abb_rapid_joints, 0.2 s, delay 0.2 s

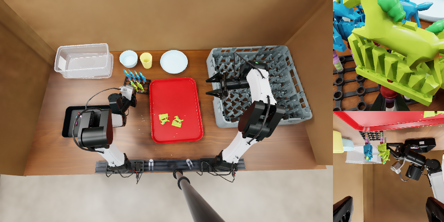R joints -15 117 99 -88 -62 74, 375 -188 205, 8 89 -45, -99 12 5, 67. L joints 7 109 31 53 26 12, 426 212 61, 85 -37 -38, -39 -92 1, 10. Camera 29 30 895, 31 -1 -95, -2 -100 0
T_ROB_R: MoveAbsJ [-14.7,117.1,99.1,-88.2,-61.9,73.7], vmax, fine, tool0;
T_ROB_R: g_MoveTo 67.3;
T_ROB_L: MoveAbsJ [6.5,109.3,31.4,52.8,26.1,12.3], vmax, fine, tool0;
T_ROB_L: g_MoveTo 9.6;

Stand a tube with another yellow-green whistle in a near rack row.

T_ROB_R: g_MoveTo 68.0;
T_ROB_L: MoveAbsJ [6.5,110.8,32.0,54.2,27.3,13.4], vmax, fine, tool0;
T_ROB_L: g_MoveTo 3.1;
